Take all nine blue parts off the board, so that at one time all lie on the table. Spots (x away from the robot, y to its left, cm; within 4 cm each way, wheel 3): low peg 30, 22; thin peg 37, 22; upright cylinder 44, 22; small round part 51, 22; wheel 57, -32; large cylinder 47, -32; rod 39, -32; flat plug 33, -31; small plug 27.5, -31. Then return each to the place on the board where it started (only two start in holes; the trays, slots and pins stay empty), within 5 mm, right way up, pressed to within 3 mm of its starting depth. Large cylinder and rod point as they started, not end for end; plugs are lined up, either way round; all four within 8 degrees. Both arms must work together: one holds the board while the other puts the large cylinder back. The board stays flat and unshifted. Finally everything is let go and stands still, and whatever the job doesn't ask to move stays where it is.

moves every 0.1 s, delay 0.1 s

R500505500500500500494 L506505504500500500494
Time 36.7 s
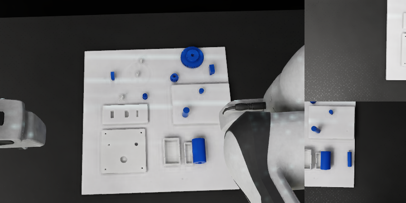C571 R556677293500600499600500505079e563591179 L432679285500600497600500504079e437590173

R499510500500500500489 L512510507500500500494
R498518499500500500489 L523519513500500500489
R498526498500500500489 L532528518499500500489
R498526498499500500489 L531530517498500500489
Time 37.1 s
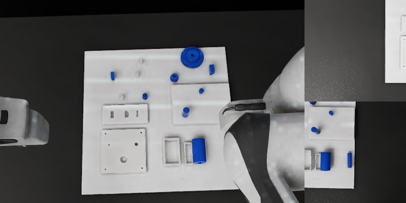C571 R556678293500600501600500505061e563591179 L434680287500600499600500503060e437590174

R497529498498500500489 L533534519497500500489
R496531500498500500489 L534535520497499499489
R495534501498500500494 L537536523497499499489
R495528501 L529528519497499499500
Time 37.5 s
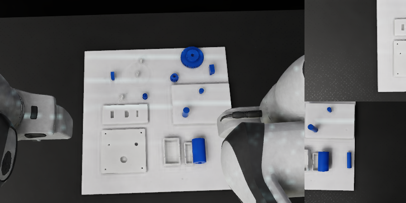C571 R556685292500600501600500505037e563590180 L443687292499600499600501502038e437587183

R495531500 L531528521
R494533500498500500496 L532529522498499499500
R493538499 L537532524
R493532499 L531527519
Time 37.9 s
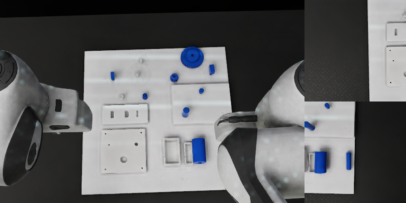C571 R556691292500600501600500505038e562588185 L450694297499600499600501501034e438585194

R493534499 L532529520498500499500
R493535499 L533531522
R492539499 L537533524498500499500
R492533499 L530529519
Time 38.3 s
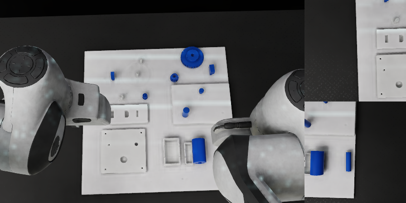C571 R556699292500600501600499506035e562587191 L458700302499600500600501500034e439584205

R492534498 L532531520498500499500
R492535499 L533532522
R492539499 L536534524499501500500
R492533498499502501500 L529529519
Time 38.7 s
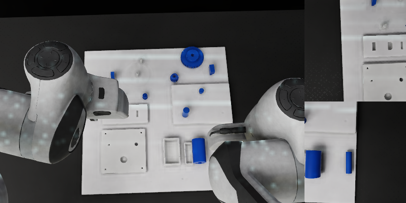C571 R555707292501600501600499506035e561585198 L466707307501600500600499499034e441585217

R492535498 L530531520
R492536498 L531533521
R492539497 L534535524499501501500
R492533497 L529530519
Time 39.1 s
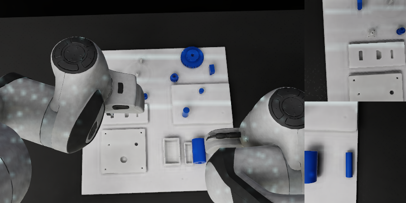C571 R554715292500600502600499505035e561584207 L474714312501600500600499498034e443588228

R492534497 L531532520
R492534497 L532533521500501501500
R492535497 L535535524
R492530497 L529530519
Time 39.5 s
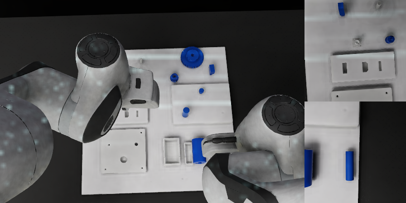C571 R554722292500600502600499505035e560584217 L482720318500600500600500496034e446592238

R492529497 L527530519
R493526498 L523529518
R493524499 L521527518500500501500
R493522499 L519525516
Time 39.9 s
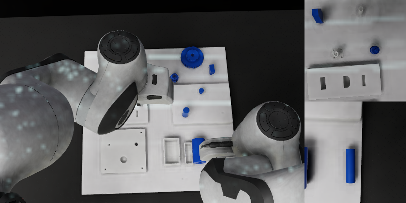C571 R553729291500600502600500505035e559585226 L490726322501600500600499496034e449597246

R493519500 L516521514
R493517500 L513519512
R494515501 L511517510
R494515501 L510516509
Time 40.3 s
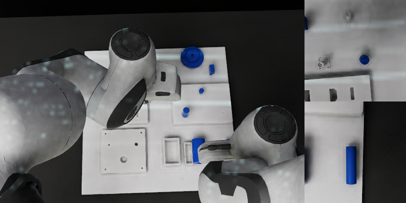C571 R553732290500600501600500505035e559586230 L494730325501600499600499495034e451600251

R494515501 L509515509
R494515501 L509515509
R494515501 L509515508
R494514501 L508515507
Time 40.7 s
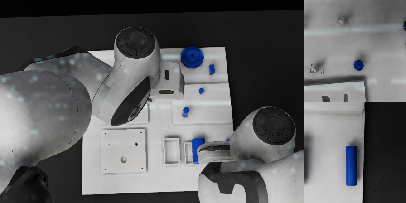C571 R553734290500600501600500505035e559587233 L496732327501600500600499495034e452602253

R494512501 L506513506
R494510501 L504512505
R494509501 L502510504
R495508501 L502509504
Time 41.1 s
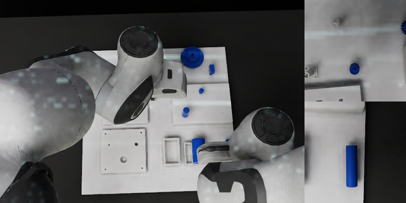C571 R553735290500600501600500505035e558588235 L497733327501600499600499495034e452603254

R495508501 L502509503
R497506501 L502509503
R499504501 L502509503
L502507502
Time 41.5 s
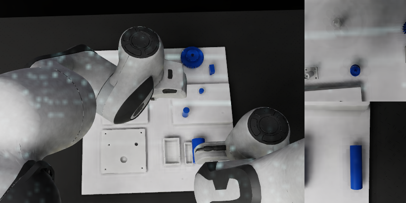C571 R551737290500600500600500504035e558589238 L497734328500600500600500496034e453604255

L501504502
R501498500
R501497500
R501497499 L499497500
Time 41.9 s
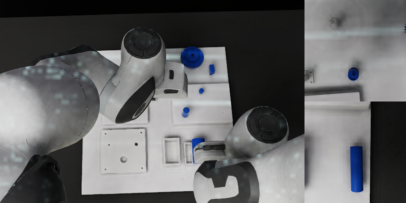C571 R551738290500600500600500504035e557589239 L498736328500600499600500496034e454605256

R501497499 L499497499
R501497499 L499498499
R501497499 L499498498
R501497499 L499498498
R501497499 L499498498
R501497499 L499498498
R501497499 L499498498
R501497499 L499498498
R501497499 L499498498
R501498499 L499498498
R501499498 L499498498
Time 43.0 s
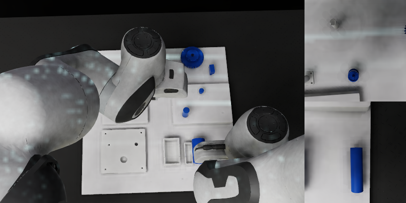C571 R551737291500600500600500504035e557589238 L498736329500600500600500496034e454605256

R501499497 L499498498
R501500497 L499498498
R501500498 L499499498
hold
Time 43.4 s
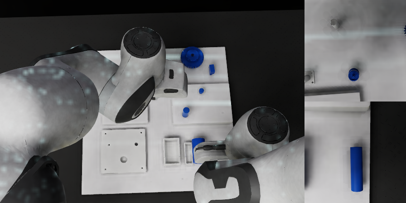C571 R551737290500600500600500504035e558589238 L498735329500600500600500496034e453605256

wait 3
R501504506 L501506505
R501508512 L501511509500501499500
R501514518500499499500 L501519512
R501519522 L501524514
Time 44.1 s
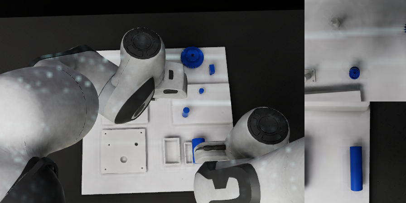C571 R551737291500600501600500504035e558589238 L497735328500600500600500496034e453605256

R500524522 L501528515
R498525518498497499500 L502525514
R497528515498497499500 L503524514
R497527513499496499500 L504522513
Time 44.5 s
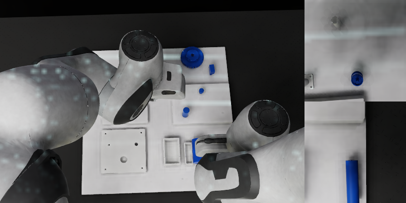C571 R552738295500600501600500502035e557590241 L497739329500600500600500496034e454607258

R497526512499496499500 L504520512
R497525510500496499500 L503519512
R497524510500497499500 L503518511
R497522509500497500500 L503516511
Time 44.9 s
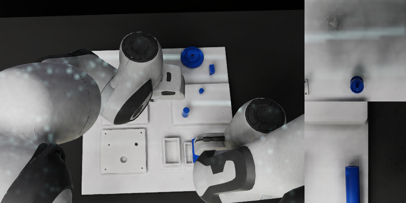C571 R552741296500600500600500503035e557592246 L497742330500600500600500496034e454609260

R497520508500497500500 L503515510
R497518508500497500500 L504513510
R497516507500497500500 L504512510
R498516507500497500500 L504512510
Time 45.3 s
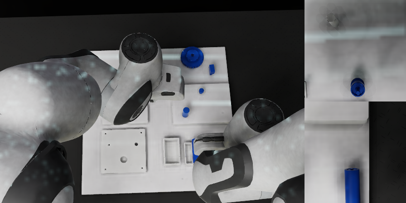C571 R552743296500600500600500503035e557593248 L497743330500600500600500496034e454610261

R497516507500497500500 L504513510
R498517507500497500500 L503514509
R498518505 L503512506
R499517501 L502509504
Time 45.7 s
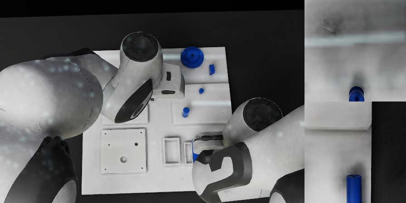C571 R551744298500600501600500504035e557594250 L497745331500600500600500496034e455611263

R499515499 L502506503
R499512498 L502504503
R500510498 L501502503
R500509498 L501502503
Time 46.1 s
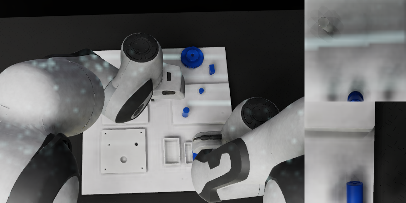C571 R551746298500600501600500505035e556596253 L497747332500600500600500496034e455613264

R500508497 L501502502
R500508498 L501502502
R500506498 L501502502
R500504500 L501502501
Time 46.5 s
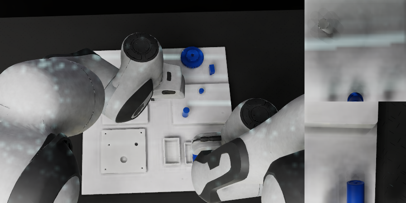C571 R551747298500600500600500506035e556596254 L497747332500600500600500496034e455613264

hold
hold
R499498500
R499498499
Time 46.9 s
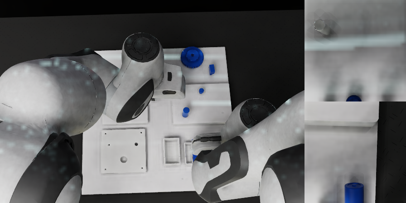C571 R551748298500600500600500506035e556597255 L498748332500600500600500495034e456613264

R499498499
R500498499
R500498499
R500498499
R500498499
R500498499
R500498499
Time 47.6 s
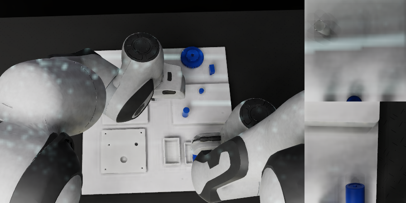C571 R551748298500600500600500505035e556597255 L497748332500600500600500495034e456613264

R500498499
R500498499
R500498499
R500498499
R500498499
R500498499
R500498499
R500498499500500500494 L500499500500500500494
R500498499500500500494 L500499500500500500494
R500498499500500500489 L500499500500500500489
R500498499500500500489 L500499500500500500489
R500499499500500500489 L500499500500500500489
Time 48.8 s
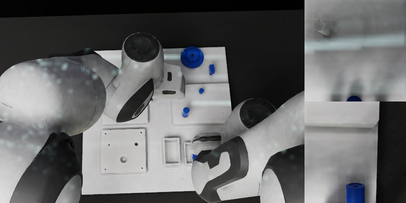C571 R551748298500600500600500505019e556597255 L497748332500600500600500495018e456613264

R500499499500500500493 L500499500500500500493
R500500499500500500495 L500499500500500500495
R500500500500500500495 L500499500500500500495
R500500500500500500504 L500499500500500500504
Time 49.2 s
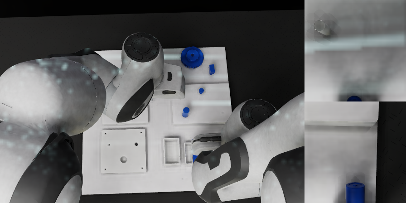C571 R551748298500600500600500505013e556597255 L497748332500600500600500495011e456613264

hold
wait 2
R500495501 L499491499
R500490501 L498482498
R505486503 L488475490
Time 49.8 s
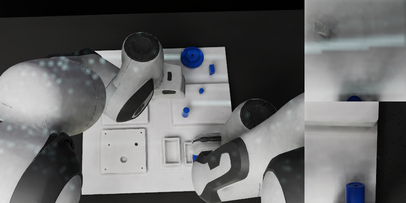C571 R551747298500600500600500505013e557597254 L498747333500600500600500495011e455613264

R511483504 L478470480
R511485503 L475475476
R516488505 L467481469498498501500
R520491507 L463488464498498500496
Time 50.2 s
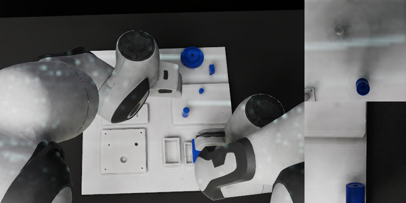C571 R553743300500600501600500504013e558594251 L494741331500600502600500494002e454608260

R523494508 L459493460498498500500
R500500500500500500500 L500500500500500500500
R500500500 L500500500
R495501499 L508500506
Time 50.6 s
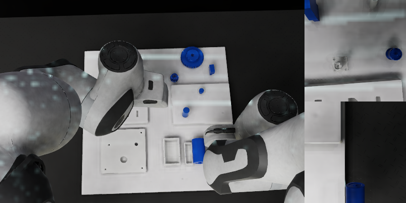C571 R558741301500600501600500502013e560593248 L487739325499600501600501495000e451603255

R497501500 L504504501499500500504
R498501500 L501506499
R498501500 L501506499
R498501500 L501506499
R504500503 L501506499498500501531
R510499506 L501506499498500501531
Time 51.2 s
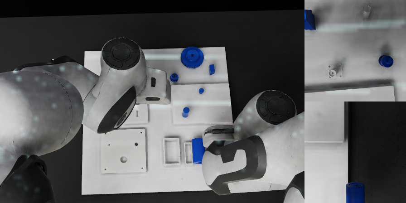C571 R557742301500600501600500503013e560593248 L488738326500600502600500495004e451603255

R521498513 L501505499499500501524
R532496519 L501503500
R541496524 L501501501
R546498525498499500500
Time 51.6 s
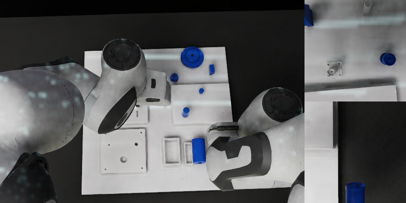C571 R561741303500600502600500502013e561593248 L488740326499600501600501495032e451604256

R538506522
R529514518497498500500
R517520512497498500500
R509525508497498500500
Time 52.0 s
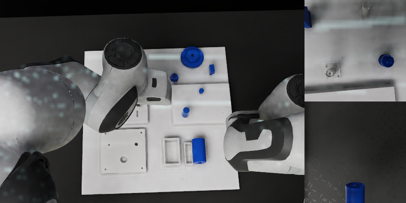C571 R571739308501600503600499501013e565593249 L488739326499600501600501494032e451604256

R505528506497498500500
R505528506498498500500
R505526507
R505524508
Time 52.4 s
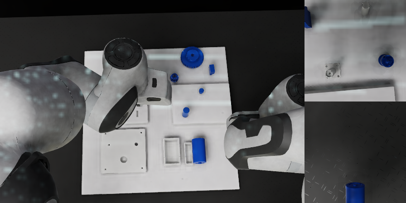C571 R572742308500600501600500501013e566595252 L488739326499600501600501494032e451604256

R505521508
R505519508
R505518508
R505517507
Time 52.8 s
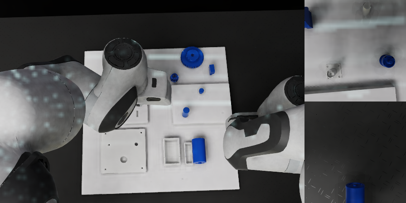C571 R572745308500600500600500501013e566597254 L488739326499600501600501494032e451604256

R505516507 L504499500
R505516507 L507498501
R505516507 L513496504499498500500
R505515507 L516495506
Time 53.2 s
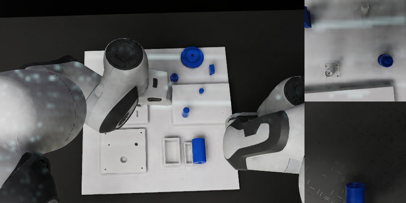C571 R572745309500600501600500501013e566597255 L489739326499600501600501495032e452604256

R505515506 L514495506
R504513504 L515497506499496499500
R503512503 L514498506498495498500
R502510503 L513499505498494498500
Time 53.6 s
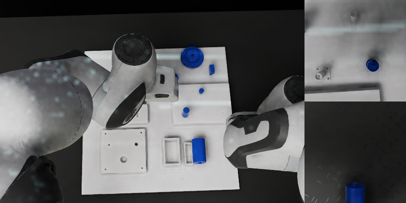C571 R572747310500600501600500502013e567599257 L493737327498600501600502497032e453604256

R501507502 L513500505498494498500
R500504501 L514501505498494498500
L515502504497495497500
L516502504497495497500
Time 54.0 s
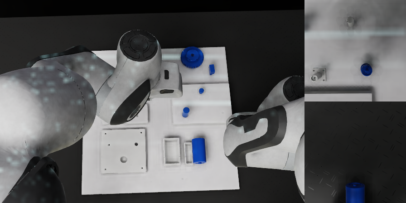C571 R573750310501600500600499503013e567601260 L495736328497600501600503502032e454605256

L513502504497496497500
L510503503498497498500
L508503502498498498500
L506503501498498498500
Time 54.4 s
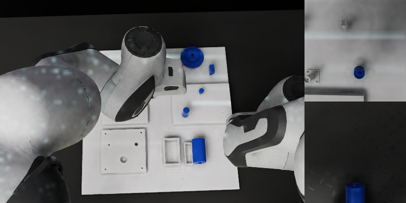C571 R573750310501600500600499503013e567601260 L497736329497600500600503504032e454605256

L506503501498499498500
L505503501498499497500
L505503501
L504502500
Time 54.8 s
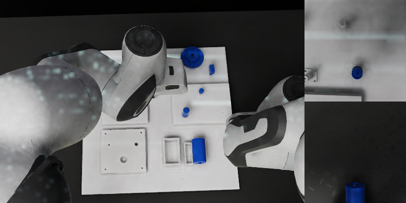C571 R573750310501600500600499503013e567601260 L497736329498600499600502506032e455606257

L502501501
hold
L498499501
L498499500
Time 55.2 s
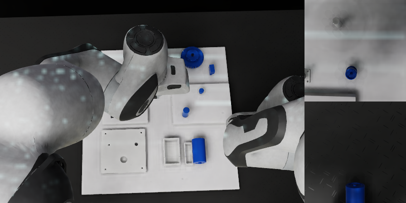C571 R573750310501600500600499503013e567601260 L499737330500600498600500506032e455606257

L498499500
L498499499
hold
hold
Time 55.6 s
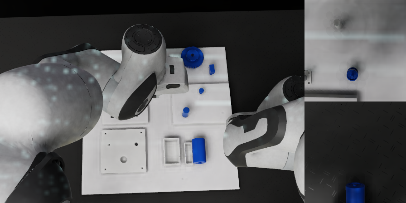C571 R573750310501600500600499503013e567601260 L498737330500600498600500505032e455606257

hold
hold
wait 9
R499500500500500500519 L499505506
R499500500500500500519 L499511511501500500500
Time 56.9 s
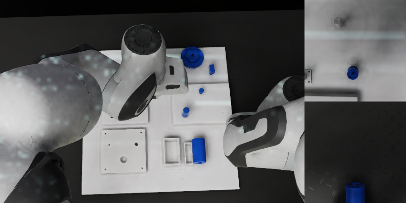C571 R573750310501600500600499503015e567601260 L498737329500600498600500505032e454606258

R500500500500500500515 L499512512
L499517514
R500499503 L501521515502500500500
R500499503 L502523516
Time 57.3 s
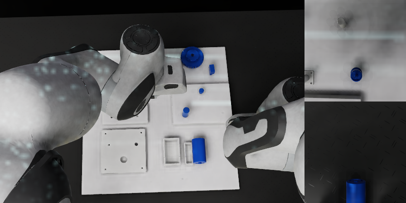C571 R573750310501600500600499503032e567601260 L497738330500600497600500506032e454607258

R500499502 L503521516
R500499502 L503520514
R500499502 L504519513503501501500
R500499502 L504515512503502501500
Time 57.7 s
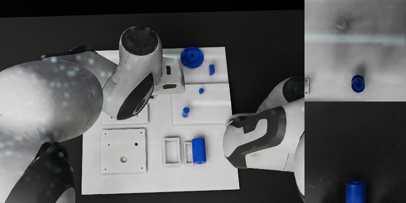C571 R573750310501600500600499503032e567601260 L497742331500600497600500507032e455609261

R500499502 L504513511503502501500
R500499502 L504512511503502501500
L504510511503502501500
L504509511503502501500
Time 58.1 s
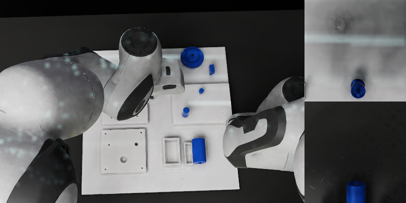C571 R573750310501600500600499503032e567601260 L497744331501600497600499507032e455611262

L503510510503502501500
L503510510503502501500
L503511509502501501500
L503510507
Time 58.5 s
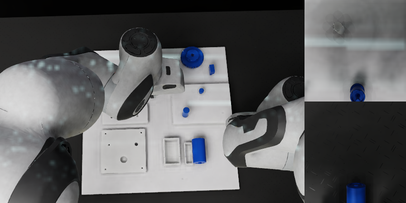C571 R573750310501600501600499503032e567601260 L497745332501600498600499506032e455611262

L503509507
L503508506
L503507506
L503506506
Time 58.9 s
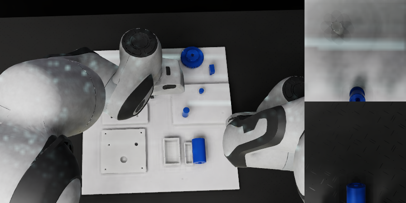C571 R573750310501600501600499503032e567601260 L497746333501600498600499506032e456612263

L503506506
L503505506
L503505505
L502504503
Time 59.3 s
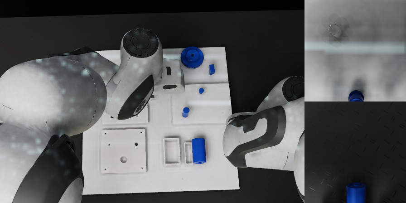C571 R573750310501600501600499503032e567601260 L497746333500600499600500505032e456613263

L501503502
hold
hold
L500498500
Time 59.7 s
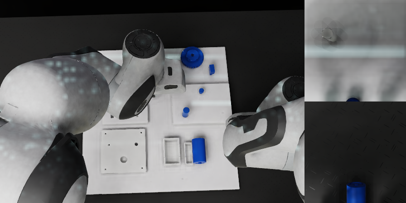C571 R573750310501600500600499503032e567601260 L498748334500600500600500505032e457614264

L500498499
L500498499
L500498499
L500498499
